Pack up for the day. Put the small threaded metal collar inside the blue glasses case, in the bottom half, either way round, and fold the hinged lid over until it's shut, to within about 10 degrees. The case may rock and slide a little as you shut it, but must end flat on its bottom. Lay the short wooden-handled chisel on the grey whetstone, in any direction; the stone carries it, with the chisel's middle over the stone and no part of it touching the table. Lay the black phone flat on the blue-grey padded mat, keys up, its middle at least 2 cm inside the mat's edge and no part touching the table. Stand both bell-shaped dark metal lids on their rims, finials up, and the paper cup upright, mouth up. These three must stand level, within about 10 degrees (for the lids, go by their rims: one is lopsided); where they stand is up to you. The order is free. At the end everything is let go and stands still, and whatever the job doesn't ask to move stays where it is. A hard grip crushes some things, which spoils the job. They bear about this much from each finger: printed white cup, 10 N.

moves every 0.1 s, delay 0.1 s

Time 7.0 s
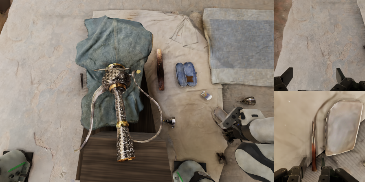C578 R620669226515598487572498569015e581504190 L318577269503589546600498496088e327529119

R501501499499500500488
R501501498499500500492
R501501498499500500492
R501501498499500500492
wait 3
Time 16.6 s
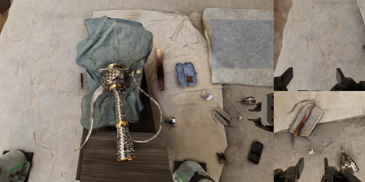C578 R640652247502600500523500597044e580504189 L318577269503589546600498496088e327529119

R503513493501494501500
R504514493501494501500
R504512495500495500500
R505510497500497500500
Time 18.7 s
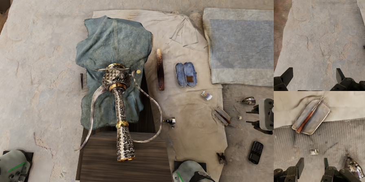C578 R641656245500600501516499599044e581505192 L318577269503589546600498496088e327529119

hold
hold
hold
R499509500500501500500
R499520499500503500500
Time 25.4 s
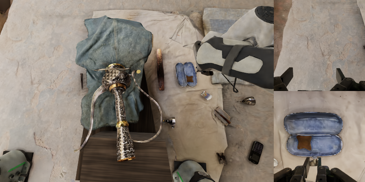C578 R581652312501600501490499599020e564515218 L318577269503589546600498496088e327529119

R488506511
R488506511
R489506510
R491505508
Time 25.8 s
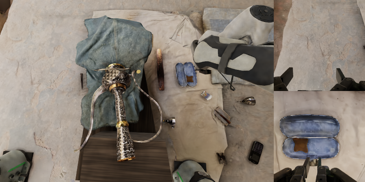C578 R579653314500600502489498599020e564516219 L318577269503589546600498496088e327529119

R492504506
R493503505
R493502504
R494502503
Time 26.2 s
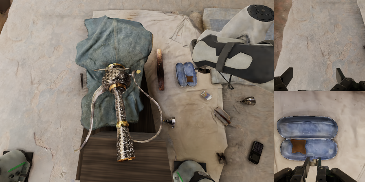C578 R578653315500600501490499599020e563517220 L318577269503589546600498496088e327529119

R496502502
hold
hold
R502500499
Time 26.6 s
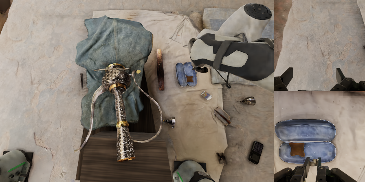C578 R577654315500600501491499600020e563517221 L318577269503589546600498496088e327529119

R502499499
R502499499
R502499499
R502499499
R502499499
R501499499
R501499499
hold
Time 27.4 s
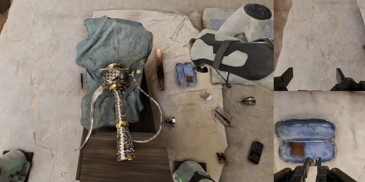C578 R577654315500600500491500600020e563518222 L318577269503589546600498496088e327529119

hold
R500508499
R501516499
R501522499
R501522500
R501522502
R500519503
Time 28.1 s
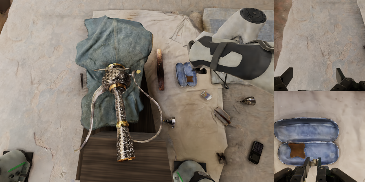C578 R578659314500600499492501600020e562519223 L318577269503589546600498496088e327529119

R500516504
R499515504
R498512505
R498512505
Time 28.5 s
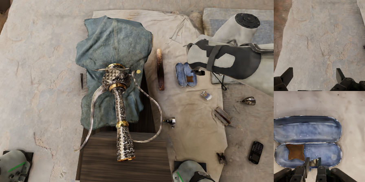C578 R578662314501600499492501600020e562521225 L318577269503589546600498496088e327529119

R498512505
R498512505
R498510505
R498507505
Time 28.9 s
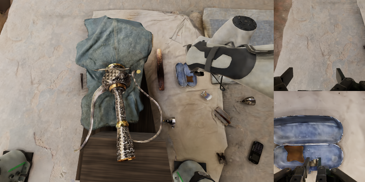C578 R578664314501600499493501600020e562522226 L318577269503589546600498496088e327529119

R498505506
R498504506
R499504505501498500516
R500504503501499500516
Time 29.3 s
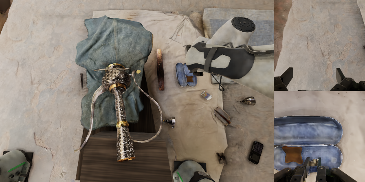C578 R577665315500600500491500600020e562522227 L318577269503589546600498496088e327529119

R500503502500499500516
R500501501500500500507
hold
hold
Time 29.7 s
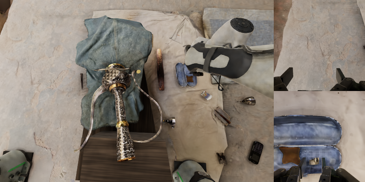C578 R577666316500600500491500600035e563523228 L318577269503589546600498496088e327529119

hold
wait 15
R500483499
R500466499
R497446498500506500500
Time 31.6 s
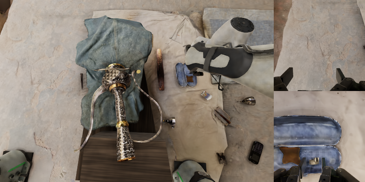C578 R577663316499600500492500600035e563520224 L318577269503589546600498496088e327529119

R495430497501512499500
R493427495501518498500
R491430492500521497500
R490437490500523497500
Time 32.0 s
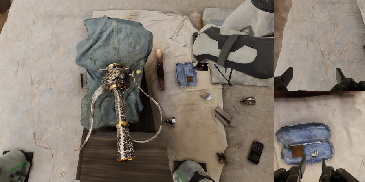C578 R574644316497600501509500600035e563514217 L318577269503589546600498496088e327529119

R491443489500524497500
R492448490500525497500
R493451491499525497500
R494458492499525497500
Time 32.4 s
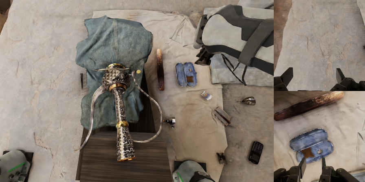C578 R569627314497600500535501593035e563509207 L318577269503589546600498496088e327529119

R494463494500525496500
R494473496500525496500
R494482497500525496500
R494493497500525496500
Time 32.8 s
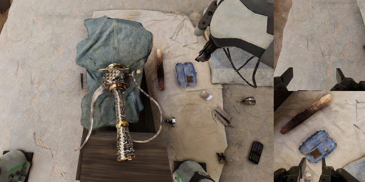C578 R565617312496600500560502580035e563506201 L318577269503589546600498496088e327529119

R495502497500526496500
R495513497500526496500
R494522495500525496500
R494534496500525496500
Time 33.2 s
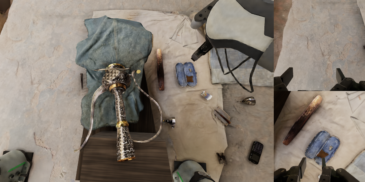C578 R561618311497600500580503560035e563506200 L318577269503589546600498496088e327529119

R493544498501525496500
R497537501501517496500
R496540502501517497500
R495542503501518497500
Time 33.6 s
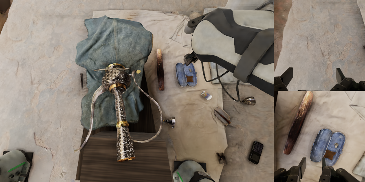C578 R558628309499600499591502541035e561507203 L318577269503589546600498496088e327529119

R495536503502516498500
R493536503502515499500
R493533503502514499500
R494530503502513499500
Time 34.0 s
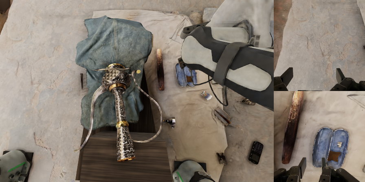C578 R557638309499600499597501524035e559509207 L318577269503589546600498496088e327529119

R494527502502511499500
R496520503502508499500
R497517503502506499500
R497515503502506499500
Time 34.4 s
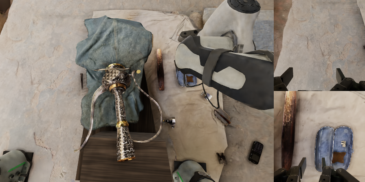C578 R555644308500600499599500515035e557510210 L318577269503589546600498496088e327529119

R497515503502505500500
R497515502502505499500
R497515502502505499500
R497516502502505499500
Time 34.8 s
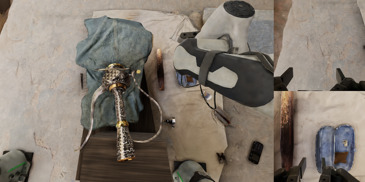C578 R555646308500600499600501509035e557511211 L318577269503589546600498496088e327529119

R496515503502504499500
R498512503502502499500
R498509503
R499507503
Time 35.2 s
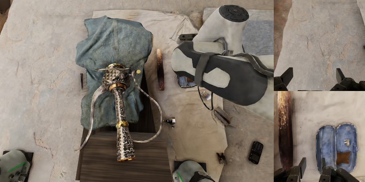C578 R554649308500600499600500506035e556512212 L318577269503589546600498496088e327529119

R499505503
R499505503
R499505503
R499505502
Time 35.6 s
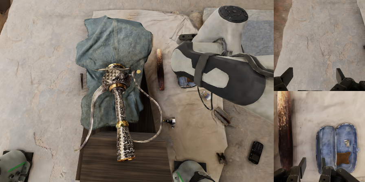C578 R554649309500600500600500506035e556512213 L318577269503589546600498496088e327529119

R500504501
R501503501
hold
hold
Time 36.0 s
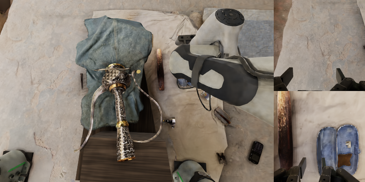C578 R554650309500600501600500506035e555513213 L318577269503589546600498496088e327529119

hold
hold
hold
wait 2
R500509500500500500489
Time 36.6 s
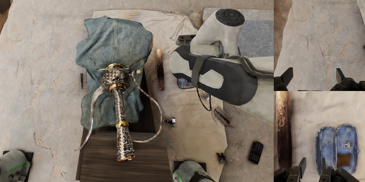C578 R554650309500600501600499506035e555513213 L318577269503589546600498496088e327529119

R500520500500500500489
R501527500500500500490
R501532500
R500530500
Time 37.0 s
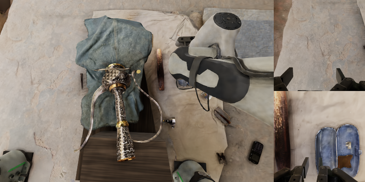C578 R555655309501600501600499504024e554514216 L318577269503589546600498496088e327529119

R498525500
R497518501
R497512501
R497507502
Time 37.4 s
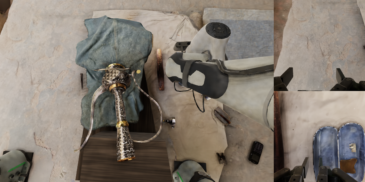C578 R555662308502600501600498504024e553517219 L318577269503589546600498496088e327529119

R498503502
R498502502
R498502502
R498502502
R498502502
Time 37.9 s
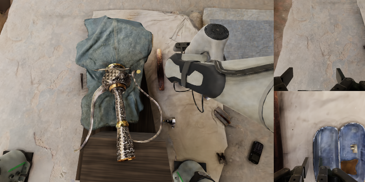C578 R555662308501600501600499504024e553517220 L318577269503589546600498496088e327529119

R498502502499498501476
R500501502499499501476
R500501502499500501478
R500500502499500500495
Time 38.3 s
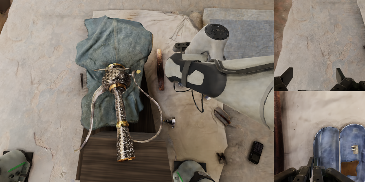C578 R554663309500600501600500506003e553518220 L318577269503589546600498496088e327529119

hold
hold
hold
hold
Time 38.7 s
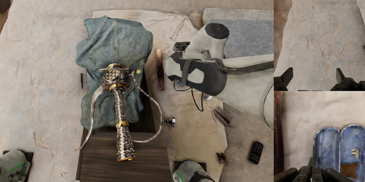C578 R554663309500600500600500506003e553518221 L318577269503589546600498496088e327529119

hold
hold
hold
R501498499500500505497
R502495499499500511497
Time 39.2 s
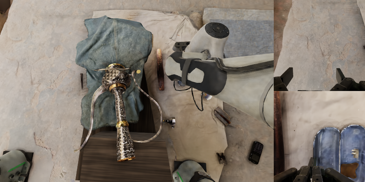C578 R554663309500600500600500506003e554518221 L318577269503589546600498496088e327529119

R502491499499500518497
R503488499498500523497
R504486499499500525497
R505484499499500526497
